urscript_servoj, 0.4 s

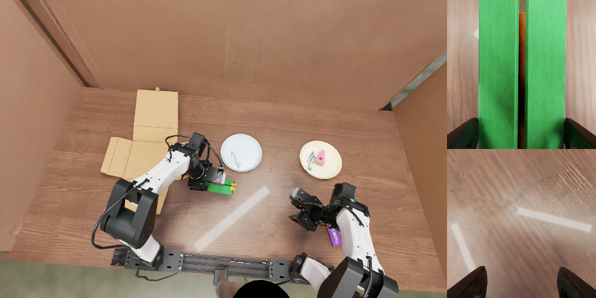R joints -22 74 39 -58 -32 -81, 194 -240 90, 17 46 -87, 85 -52 -11, 50. L joints -19 101 65 -51 20 76, 282 91 86, -6 -38 -92, -100 10 3, 59. Camera 17 28 932, 44 2 -90, 8 -100 2
servoj([-0.3919, 1.2971, 0.6779, -1.0144, -0.5531, -1.4166]) # right
rq_move(117) # right
servoj([-0.3271, 1.7576, 1.1285, -0.8822, 0.3577, 1.3194]) # left
rq_move(94) # left

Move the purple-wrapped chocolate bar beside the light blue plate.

servoj([-0.5301, 1.2953, 0.7101, -1.0516, -0.3970, -1.3315]) # right
rq_move(113) # right
servoj([-0.0977, 1.8314, 1.2501, -0.9859, 0.4061, 1.5588]) # left
rq_move(101) # left
